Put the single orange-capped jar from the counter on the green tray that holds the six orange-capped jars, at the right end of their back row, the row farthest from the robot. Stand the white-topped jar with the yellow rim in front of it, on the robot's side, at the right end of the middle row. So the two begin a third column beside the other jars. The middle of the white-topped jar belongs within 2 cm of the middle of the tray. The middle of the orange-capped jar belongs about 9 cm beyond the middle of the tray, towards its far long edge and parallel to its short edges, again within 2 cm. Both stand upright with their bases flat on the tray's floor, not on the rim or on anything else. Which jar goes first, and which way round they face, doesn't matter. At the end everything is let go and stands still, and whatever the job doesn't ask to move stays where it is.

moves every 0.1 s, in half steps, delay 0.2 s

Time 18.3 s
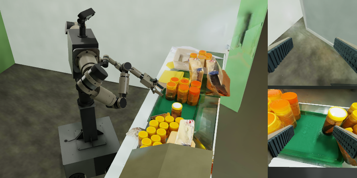C535 R557777635580559486483500401076e479784615 L489860837566571524532502405077e374799802 E459543

B512514500
B512515500
B512515500
B512515500
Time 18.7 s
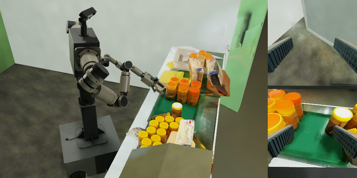C535 R558777640580559486483500401076e481784620 L491860842566571524532502405077e376799807 E459543

B512515500
B512514500
B512514500
B510510500
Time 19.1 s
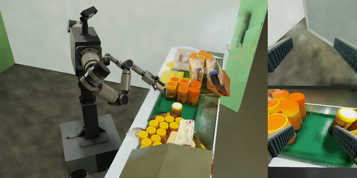C535 R559777644580559486483500401076e482784624 L492860846566571524532502405077e377799811 E459543

B507507500
B504503500
hold
hold
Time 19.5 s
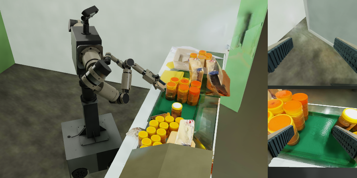C535 R561777647580559486483500401076e484784627 L494860849566571524532502405077e379799814 E459543

hold
R503504497496500502500e502498499
R507516486490504508500e509494501
R513530469482508514500e517490499
R517540454474510522500e523486499
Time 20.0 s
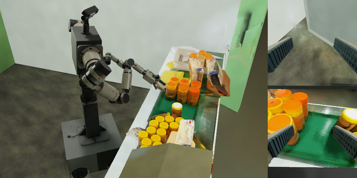C535 R561778647579560484482497402076e485784627 L494860850566571524532502405077e379799814 E459543

R518546438469512530500e530480500
R512548425466514534500e536476498
R504546416467518540500e538472497
R493542412468520544500e539468499
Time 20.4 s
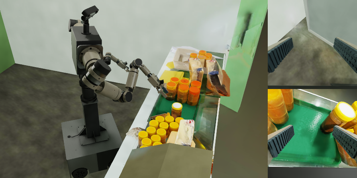C535 R564788635564568464477472407076e490780627 L494860850566571524532502405077e379799814 E459543

R481534415471518545500e536470498
R472526418476518547500e534468499
R468518429484518544500e532468498
R464512441488516540500e527472497
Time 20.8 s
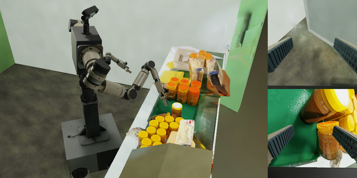C535 R561797616531574440480444420076e498774627 L494860850566571524532502405077e379799814 E459543

R465506454491514534500e523476497
R473502468493510525500e516482497
R484500483497506514500e508490499
R495500493e503496501
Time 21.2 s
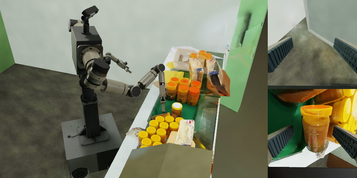C535 R554800604502573432489432427076e503768626 L494860850566571524532502405077e379799814 E459543

R500498500
hold
hold
hold
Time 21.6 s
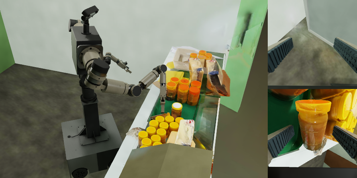C535 R552799602497572431491431428076e504767626 L494860850566571524532502405077e379799814 E459543

R501510491499498498500
R500518485
R499520481
R500520480
R500512489
R498510490
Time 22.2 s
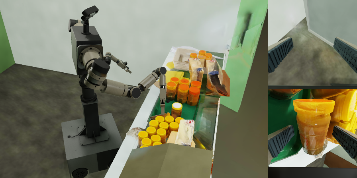C535 R552803599499572431491431428076e503770624 L494860850566571524532502405077e379799814 E459543

R499516483
R499516483
R499514487
R500512489e500504478
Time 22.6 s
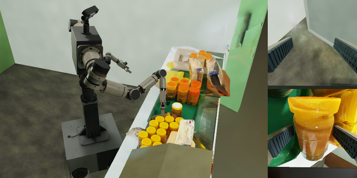C535 R552806596499572431491431428076e502771621 L494860850566571524532502405077e379799814 E459543

R501508491e502502480
R500502494499500498460
R499500498500500500460
R500500500500500500460
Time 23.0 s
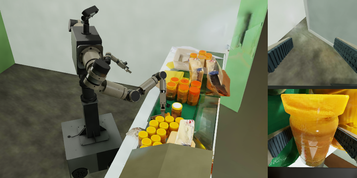C535 R552808594499572431491431428071e502772618 L494860850566571524532502405077e379799814 E459543

R500500500500500500460
R500500500500500500460
R500500500500500500460
R498492501
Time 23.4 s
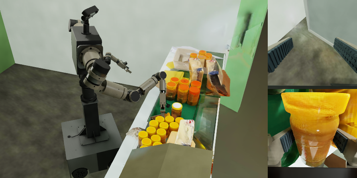C535 R552809594499572431491431428060e502772618 L494860850566571524532502405077e379799814 E459543

R494484502
R489468505
R486454508
R491462521506492484490
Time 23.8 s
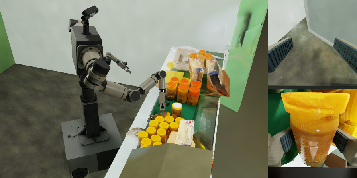C535 R551806594499572431491431428060e502772618 L494860850566571524532502405077e379799814 E459543

R494474533514486470490
R492478534515486470490
R493478535516486470490
R495480535514486470490
